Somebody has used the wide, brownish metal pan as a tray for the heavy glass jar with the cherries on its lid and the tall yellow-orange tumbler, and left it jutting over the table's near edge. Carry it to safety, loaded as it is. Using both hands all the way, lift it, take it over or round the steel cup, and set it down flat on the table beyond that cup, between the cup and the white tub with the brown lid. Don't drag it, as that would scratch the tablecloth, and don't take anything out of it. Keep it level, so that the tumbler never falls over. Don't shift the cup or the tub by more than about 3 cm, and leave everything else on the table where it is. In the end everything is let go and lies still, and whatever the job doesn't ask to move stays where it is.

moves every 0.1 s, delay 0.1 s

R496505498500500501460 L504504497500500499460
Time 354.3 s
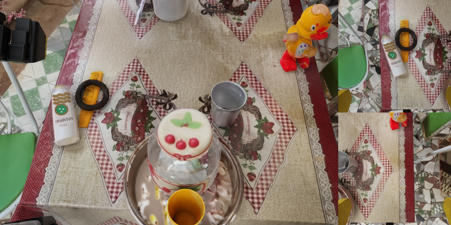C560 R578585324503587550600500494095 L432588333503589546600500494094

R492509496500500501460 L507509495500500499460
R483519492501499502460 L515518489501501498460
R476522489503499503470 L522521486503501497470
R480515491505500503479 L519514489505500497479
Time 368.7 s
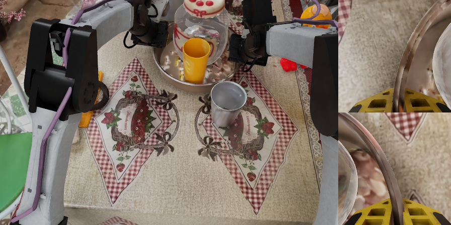C560 R545657392496582558598515485006 L490657405531584544592484466006

R495503504501497507495 L494504502497497495495
R495503504500497507495 L494504502498497495495
R495503504500497507495 L494504502498497495495
R494503504501497507495 L494504502497497495495
R494503504501497507495 L495504501498497495495
R494503503500497506495 L495504501498497495495
R494503503500497506495 L496504501498497495495
R494503502500497504495 L496504501498498496495
R495503501500497503494 L496504501498498497495
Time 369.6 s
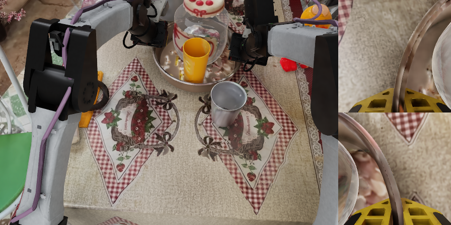C560 R545656393494581558597518486006 L490657405532584544593482467006

R495503500500497502494 L496504501498499497495
R495503500500497502494 L496504501498499497495
R495503500500497502494 L496504501498499497495
R495503500500497502494 L496504501498499497495
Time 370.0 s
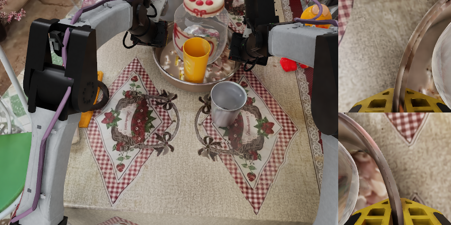C560 R545656393493581558597519486006 L490657405532584544593482467006

R495503500 L496504501498499497495
R495503500 L496504501498499497495
R495503499 L497504501498499497495
R495503499 L497504501498499497495
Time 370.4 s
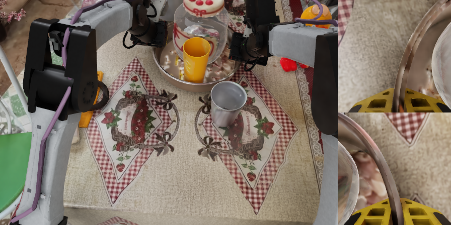C560 R545656393492581558597520486007 L490657405532584544593481468006

R495503499 L497504500498499497495
R498502499500499500522 L498502500499500499523
R500500499500500500522 L499500500500500500523
R502496497499501498517 L498496500501501502517
R506492492498503494500 L505492497502504505500
R510480488497504492500 L502481495503504507500
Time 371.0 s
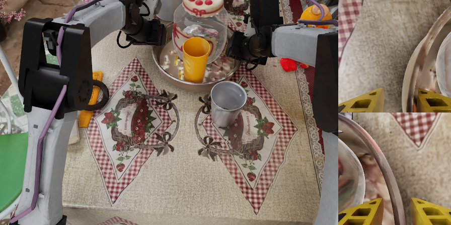C560 R543657395483578560595529490027 L487656406536583543592474472028

R514469485497504491500 L499470494503504508500
R518456479498505490500 L494457490503504508500
R519442475499505490500 L489443487504505508500
R521437472500505489500 L485433487506505508500
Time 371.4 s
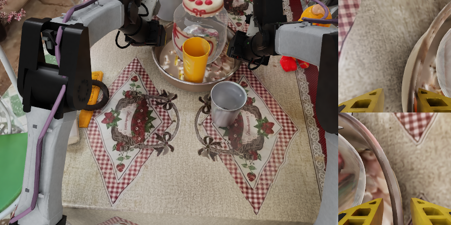C560 R544654393482580558595530489027 L486656404537584540592472473028

R522444469499504489500 L482428488508505508500
R522462468497504489500 L485437490509506509500
R521477469494504489500 L490450490508507509500
R517487474494504489500 L501467490506508509500
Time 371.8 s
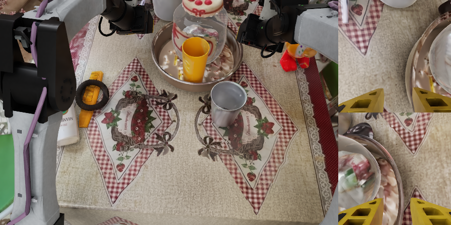C560 R547638389482576562595531490027 L478642403536583542593472476028

R513490478495504489500 L507477490505509509500
R511490481496504489500 L510479491505509509500
R510487483497504489500 L510478493506509508500
R511485485498504489500 L510477493506509508500
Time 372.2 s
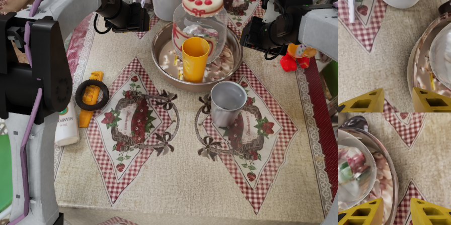C560 R548639387482579559595530489027 L477641402535584542593473477028

R511485485498504489500 L511477494506508508500
R511486488499505489500 L508477496506507507500
R512492491498505490500 L508479498506506506500
R510501493497505492500 L507486500505505504500
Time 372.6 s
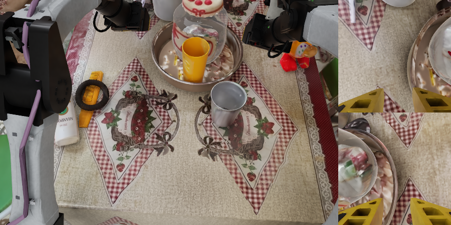C560 R549634385484579560596528489027 L477637400533585542593477473028

R509507496497504494500 L503495500502503502500
R508505499498503495500 L499503501
R505503501500502497500 L498506501
R503502502 L499506501
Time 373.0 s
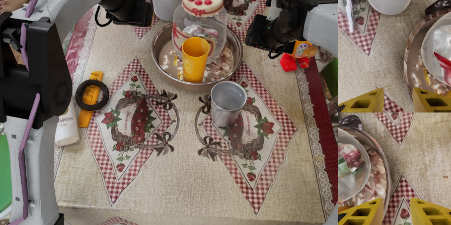C560 R552635383491581558597521486027 L479633400532584544593481468028

R500501502 L500507501
R499501502 L500507501
R498501502 L500507500
R499501502 L500507500
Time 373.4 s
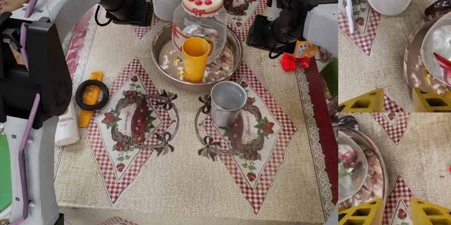C560 R552635383492581558597520485027 L479633400532584544593481468028

R499501502 L501507500
R499501502 L501506500
R499502501 L501506500
R499502500 L501506500
R499503500 L501506500
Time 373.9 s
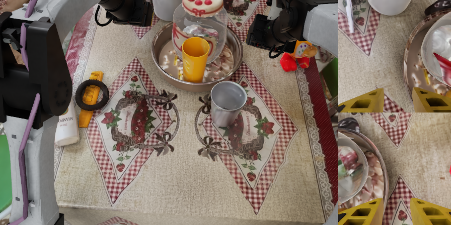C560 R552634383492580559597521485027 L479633400532584544593481468028

R499502500 L501505500
L500503500
L501501500
hold
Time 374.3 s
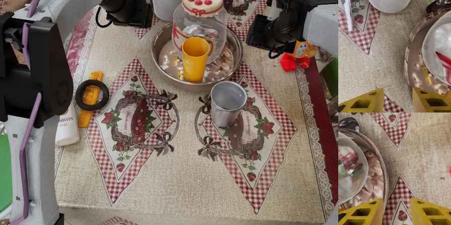C560 R552635383492580559597521485027 L479634400533584543593481468028

hold
hold
hold
hold
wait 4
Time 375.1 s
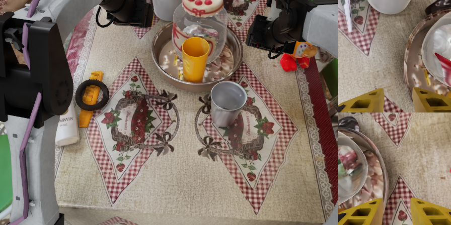C560 R552635383492581559597521485027 L479634400533584544593480468028

hold
hold
hold
hold
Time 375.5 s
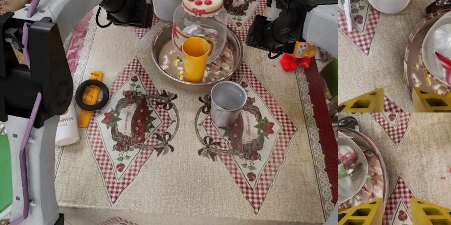C560 R552635383492581559597521485027 L479635400533584543593480468028

done
